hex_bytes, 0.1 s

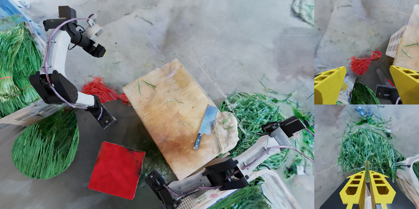R 569 788 82, 56 82 10, 14 2 -99, 7. L -312 699 513, 27 91 32, 78 -1 -62, 93. Camera 898, 0 96 28, 100 0 0

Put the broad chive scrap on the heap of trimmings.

84283A89C8188367C8FFF800800800800800800000
